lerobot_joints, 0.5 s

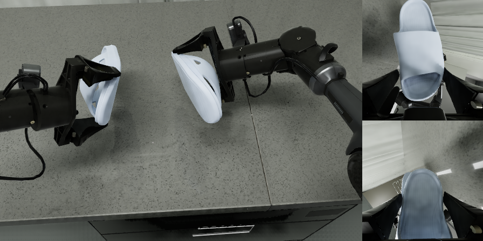R joints 11 115 -96 70 64 18, 435 -9 123, 18 89 -41, -43 -31 -85, 92. L joints 3 79 -65 -62 61 -17, 335 134 183, 47 -74 -48, 36 -34 87, 96. Camera 9 24 636, 52 -3 -85, -5 -100 0
{"right_j1.pos": 10.6, "right_j2.pos": 114.6, "right_j3.pos": -95.7, "right_j4.pos": 70.4, "right_j5.pos": 64.2, "right_j6.pos": 18.2, "right_grip.pos": 92, "left_j1.pos": 2.8, "left_j2.pos": 79.2, "left_j3.pos": -64.9, "left_j4.pos": -62.3, "left_j5.pos": 61.1, "left_j6.pos": -17.5, "left_grip.pos": 96}

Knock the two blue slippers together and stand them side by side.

{"right_j1.pos": 20.8, "right_j2.pos": 110.0, "right_j3.pos": -100.7, "right_j4.pos": 22.7, "right_j5.pos": 65.6, "right_j6.pos": 32.2, "right_grip.pos": 75, "left_j1.pos": -18.3, "left_j2.pos": 88.3, "left_j3.pos": -79.4, "left_j4.pos": -18.3, "left_j5.pos": 59.4, "left_j6.pos": -23.3, "left_grip.pos": 79}
